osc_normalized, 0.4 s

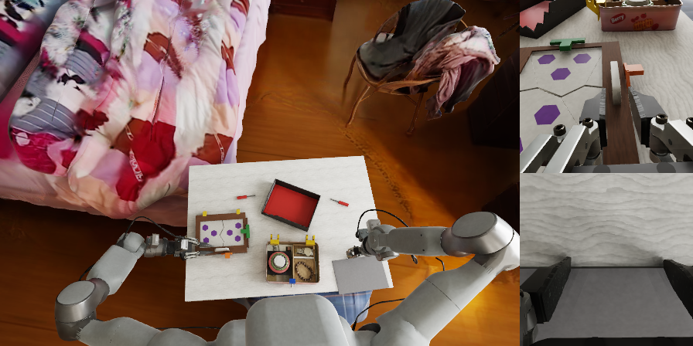R 318 -355 37, 1 -1 -100, 6 -100 1, 81. L 374 228 77, 0 -90 -43, -100 0 0, 19. Camera 49 49 1391, 44 -2 -90, -6 -100 -1

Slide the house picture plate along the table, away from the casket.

[-0.115, -0.019, 0.001, -0.006, -0.002, 0.025, -0.60, 0.000, 0.000, 0.000, 0.000, 0.000, 0.000, 0.60]
